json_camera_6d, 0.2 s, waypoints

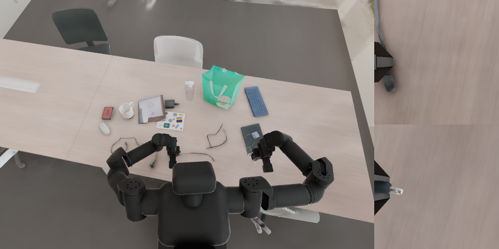R 439 215 1253, 1 44 90, -100 8 -2, 17. L -87 214 1359, 1 42 91, -100 2 0, 0. Camera 1342, -1 -42 -91
{"right": {"position": [0.439, 0.215, 1.253], "rotation": [0.081, 0.895, -0.439, -0.997, 0.079, -0.022], "gripper": 0.017}, "left": {"position": [-0.087, 0.214, 1.359], "rotation": [0.018, 0.908, -0.418, -1.000, 0.022, 0.004], "gripper": 0.000}}

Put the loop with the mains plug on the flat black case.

{"right": {"position": [0.464, 0.158, 1.276], "rotation": [0.066, 0.901, -0.429, -0.998, 0.065, -0.017], "gripper": 0.000}, "left": {"position": [-0.087, 0.214, 1.359], "rotation": [0.017, 0.910, -0.414, -1.000, 0.022, 0.008], "gripper": 0.000}}
